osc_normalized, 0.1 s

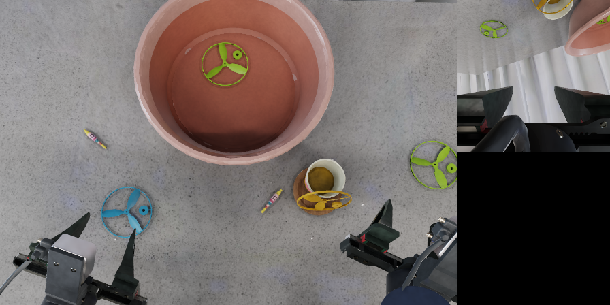R 287 -232 244, 82 -26 -51, 40 90 19, 65. L 276 155 200, 86 -28 -42, 32 95 2, 65. Camera 252 -6 771, 22 0 -97, 0 -100 0

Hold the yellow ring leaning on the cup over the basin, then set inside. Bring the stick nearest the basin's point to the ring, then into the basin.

[0.040, 0.034, -0.064, 0.125, 0.162, -0.155, -0.28, 0.026, -0.122, -0.105, 0.041, 0.069, -0.104, -0.27]
